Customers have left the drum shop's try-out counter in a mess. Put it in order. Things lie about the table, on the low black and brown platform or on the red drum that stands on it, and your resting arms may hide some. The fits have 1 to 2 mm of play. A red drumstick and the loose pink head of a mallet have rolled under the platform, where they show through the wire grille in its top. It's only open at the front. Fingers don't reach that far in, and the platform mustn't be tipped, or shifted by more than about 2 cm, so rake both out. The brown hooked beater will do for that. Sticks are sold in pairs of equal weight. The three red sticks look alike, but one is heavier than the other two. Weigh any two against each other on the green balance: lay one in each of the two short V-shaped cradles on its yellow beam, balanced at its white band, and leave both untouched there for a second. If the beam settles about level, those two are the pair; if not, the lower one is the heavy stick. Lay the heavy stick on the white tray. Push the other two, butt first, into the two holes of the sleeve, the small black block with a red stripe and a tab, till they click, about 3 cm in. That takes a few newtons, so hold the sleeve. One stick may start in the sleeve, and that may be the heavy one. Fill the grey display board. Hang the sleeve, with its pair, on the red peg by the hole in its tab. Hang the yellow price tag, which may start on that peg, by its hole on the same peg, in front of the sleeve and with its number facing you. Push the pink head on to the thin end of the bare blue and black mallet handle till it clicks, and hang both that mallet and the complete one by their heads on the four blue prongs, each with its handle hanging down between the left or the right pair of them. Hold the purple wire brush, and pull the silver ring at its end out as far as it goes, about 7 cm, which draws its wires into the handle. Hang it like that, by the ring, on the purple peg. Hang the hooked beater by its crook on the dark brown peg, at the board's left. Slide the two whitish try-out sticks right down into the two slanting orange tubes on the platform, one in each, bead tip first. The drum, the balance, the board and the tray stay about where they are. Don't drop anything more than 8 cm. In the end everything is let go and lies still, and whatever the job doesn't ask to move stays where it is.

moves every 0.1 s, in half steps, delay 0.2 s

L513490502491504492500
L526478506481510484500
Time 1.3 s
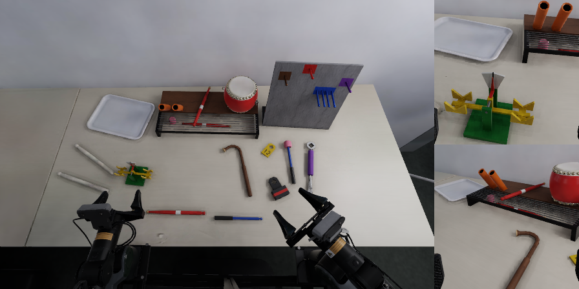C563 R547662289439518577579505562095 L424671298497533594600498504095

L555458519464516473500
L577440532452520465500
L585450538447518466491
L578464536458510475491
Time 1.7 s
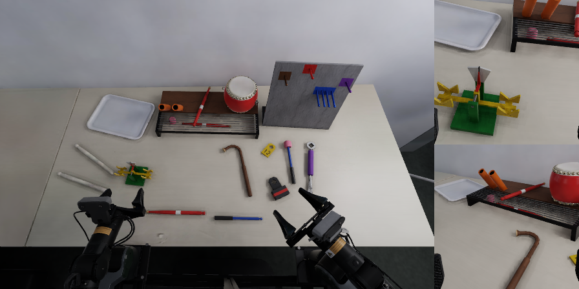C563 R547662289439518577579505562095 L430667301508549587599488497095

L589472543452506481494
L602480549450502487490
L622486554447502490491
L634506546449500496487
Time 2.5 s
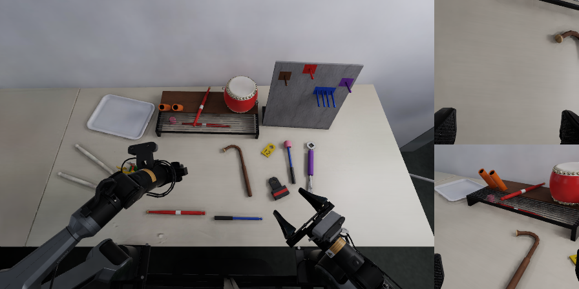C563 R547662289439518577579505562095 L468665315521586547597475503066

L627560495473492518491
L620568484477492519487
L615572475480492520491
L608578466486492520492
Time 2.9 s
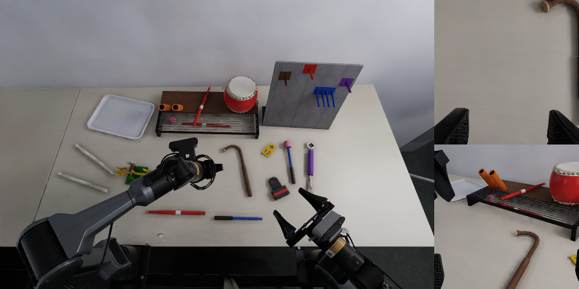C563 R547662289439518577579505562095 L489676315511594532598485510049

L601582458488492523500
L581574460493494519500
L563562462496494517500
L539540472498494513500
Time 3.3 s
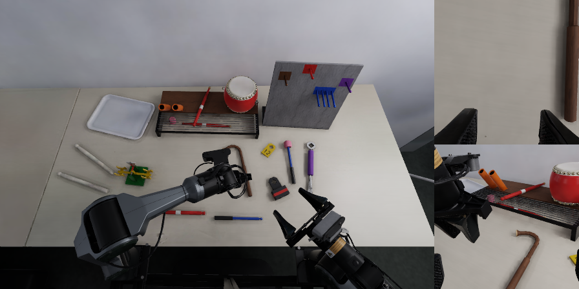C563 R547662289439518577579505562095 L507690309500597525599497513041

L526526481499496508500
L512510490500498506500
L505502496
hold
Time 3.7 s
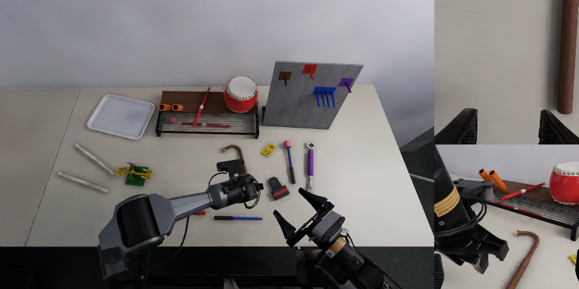C563 R547662289439518577579505562095 L512696305495597524599502515041

hold
hold
hold
hold
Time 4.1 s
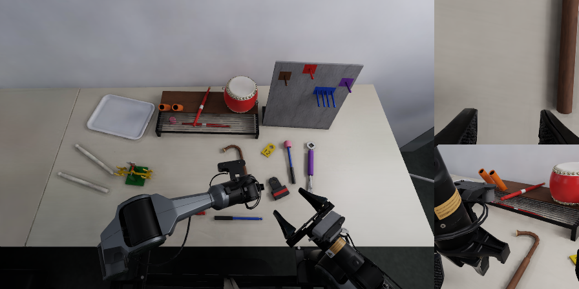C563 R547662289439518577579505562095 L512696305494597524599502515041

hold
hold
hold
L519512513
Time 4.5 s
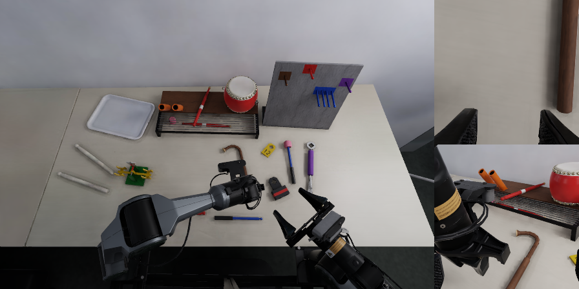C563 R547662289439518577579505562095 L512696305494597524599503515041

L536524527
L548534535
L548538538
L544538539500500503500
L541538542
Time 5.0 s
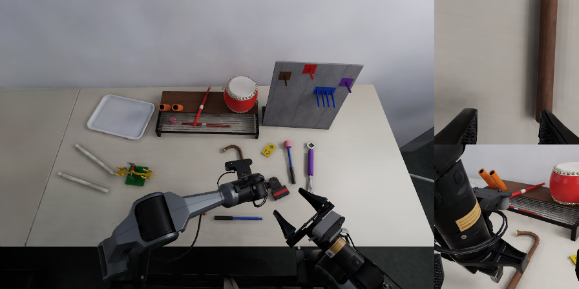C563 R547662289439518577579505562095 L520701309494597525599502515041

L526536533
L511536525
L500534516
L499532514
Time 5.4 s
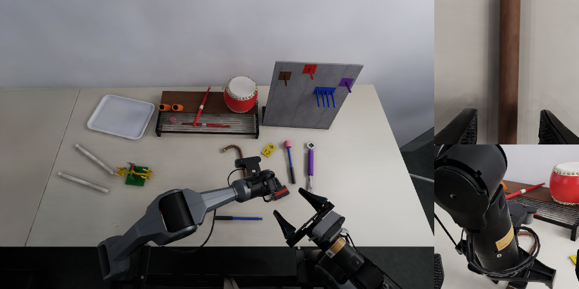C563 R547662289439518577579505562095 L525708313492597524599504515041

L500520513
L500510513
L499504511502500499460
L498504510502500499460
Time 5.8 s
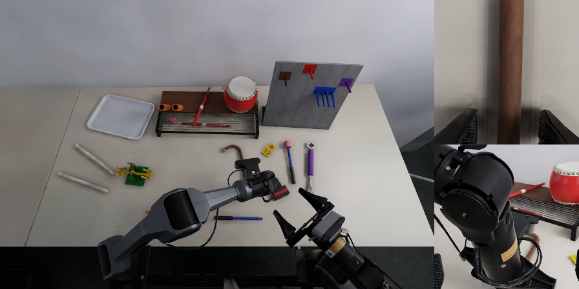C563 R547662289439518577579505562095 L525711314491597524599506515041

L497504508502500499474
L497502505502500499487
L497504505500500500487
L497504505499500498487
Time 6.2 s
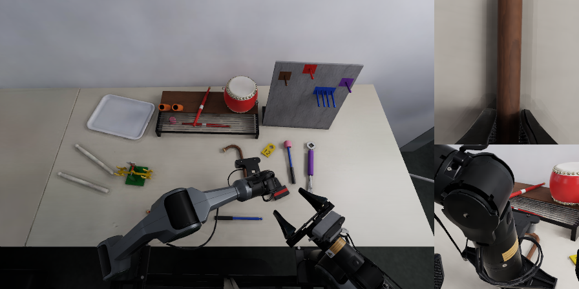C563 R547662289439518577579505562095 L525711314491597525599505515014

L497488505
L497476505
L480456496
L470438486
L459440477500506494490
L455456472499512493490
L481482484500530482490
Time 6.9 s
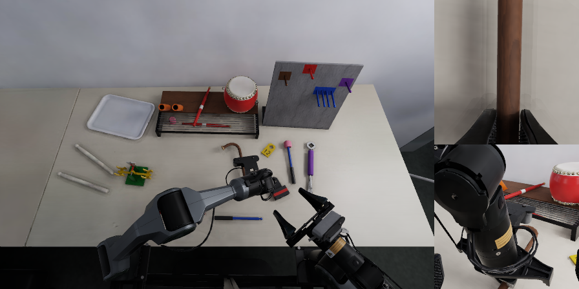C563 R547662289439518577579505562095 L522704313493597525599504514014

L512500498501544470490
L529508512500548466490
L535510520501544467490
L529508525501532476490
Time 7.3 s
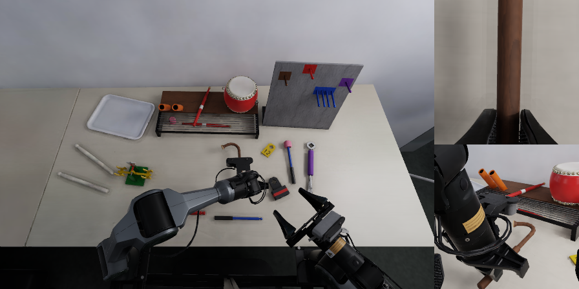C563 R547662289439518577579505562095 L520704311507597524600494494014

L523508527500522482490
L514506525501512489490
L507510523499506493490
L504506517
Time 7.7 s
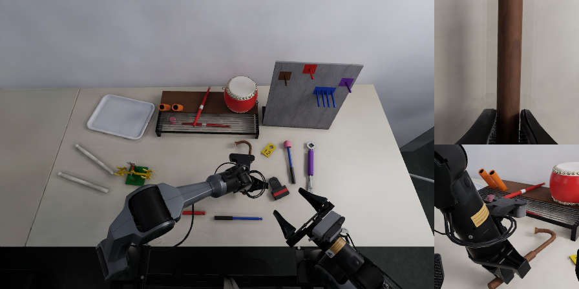C563 R547662289439518577579505562095 L523706315520596522597485479014

L506500513
L509496511
L509494508502500493490
L508494506502498493490
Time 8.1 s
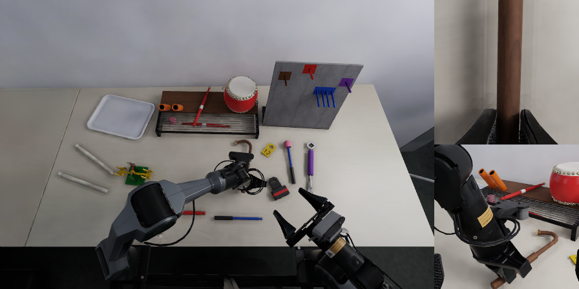C563 R547662289439518577579505562095 L523708317520596521596485478014

L508494506
L505494503
L504496505
L504496505
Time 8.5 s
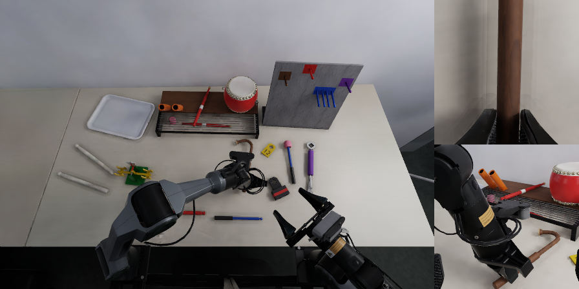C563 R547662289439518577579505562095 L523707317521595521596484478014

L504496505
L504496505
L504494505
L503496503
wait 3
